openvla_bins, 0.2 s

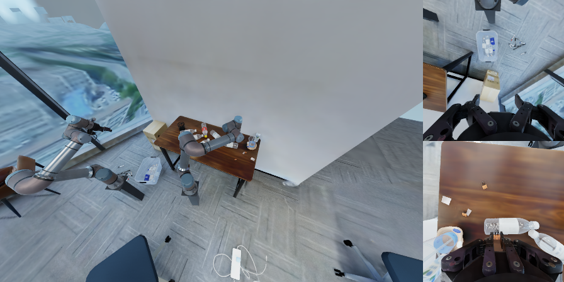R 259 -12 1315, 6 60 80, -96 -20 22, 18. L -1074 -104 1227, 4 20 98, -100 -4 5, 87. Camera 1125, 0 -65 -76

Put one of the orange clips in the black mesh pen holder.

95 99 152 132 122 118 1 128 128 128 128 128 128 254
